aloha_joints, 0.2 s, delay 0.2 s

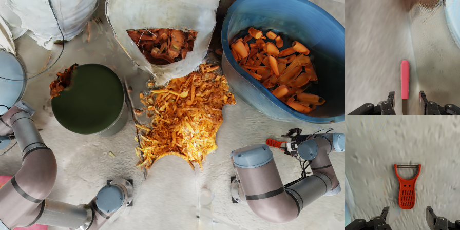R joints 14 -103 137 -107 -80 -150, 234 -530 86, 11 32 -94, -95 30 -1, 60. L joints 134 -66 98 -123 -90 130, 344 847 85, 0 0 -100, 100 8 0, 41. Camera 123 63 1345, 21 -2 -98, -3 -100 1
[2.341, -1.150, 1.709, -2.139, -1.567, 2.267, 0.47, 0.240, -1.794, 2.387, -1.872, -1.396, -2.614, 0.69]

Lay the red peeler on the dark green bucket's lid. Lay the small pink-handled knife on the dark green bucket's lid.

[2.357, -1.040, 1.746, -2.282, -1.567, 2.280, 0.48, 0.261, -1.653, 2.514, -2.141, -1.390, -2.593, 0.69]
